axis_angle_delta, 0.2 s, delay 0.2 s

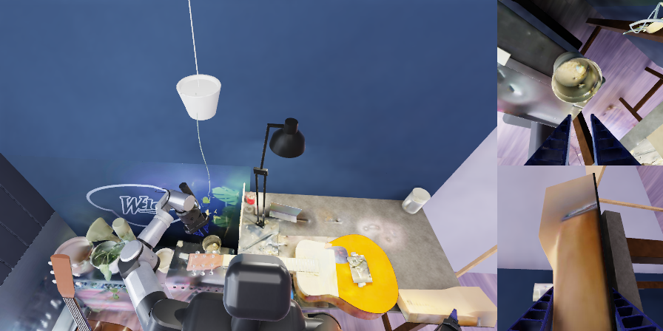R 152 -813 54, 64 -75 -18, -27 0 -96, 54. L 458 218 21, 2 -27 -96, 58 -78 23, 24. Camera -128 0 1157, 68 2 -73, 5 -100 3

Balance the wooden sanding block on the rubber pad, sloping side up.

right position: 1.6 -0.1 4.2; rotation: -0.16 0.97 0.20 13.2; gripper: 1.2
left position: 0.0 0.0 0.0; gripper: 2.3
